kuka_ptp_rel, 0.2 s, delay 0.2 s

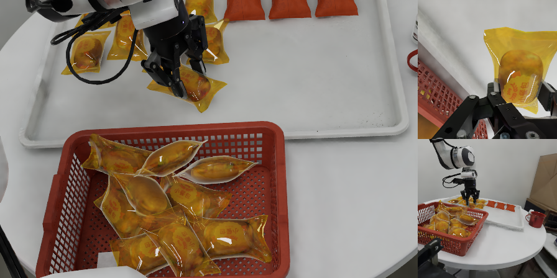R joints 28 53 -22 -93 9 135 121, 640 62 76, -10 -20 -97, 91 -42 0, 48. Camera -97 -209 855, 61 21 -76, 19 -97 -12

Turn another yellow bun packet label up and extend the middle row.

PTP_REL {A1 -3.93, A2 0.57, A3 3.07, A4 1.80, A5 -2.87, A6 1.91, A7 -13.07}
GRIP(8.3)
